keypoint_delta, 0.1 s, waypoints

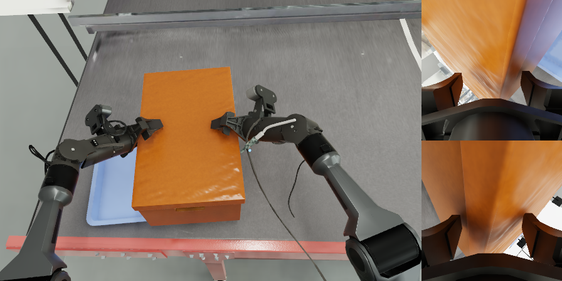R -3 653 431, -68 58 44, -69 -70 -15, 76. L -212 643 418, 52 58 63, -72 69 -4, 85. Camera 867, -6 85 52, 100 7 0

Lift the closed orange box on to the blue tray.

R423473481489493498499495498 L475495500538497486522483474
